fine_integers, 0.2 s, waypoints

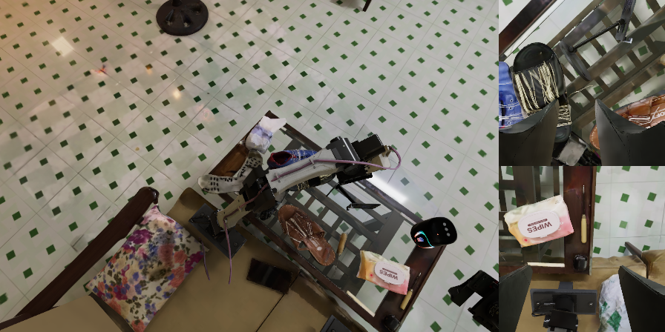R 274 -353 404, 49 0 -87, 1 -100 1, 87. L 409 70 288, 35 -33 -88, -65 -76 2, 36. Camera -28 130 1164, 27 23 -93, 65 -76 0
27362,-35324,40402,30346,237,7984,8700,40909,6973,28840,26953,-9942,6713,3623

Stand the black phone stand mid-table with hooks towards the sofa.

27363,-35324,40404,30346,237,7986,8700,40866,-268,25814,25556,-11608,6842,3564
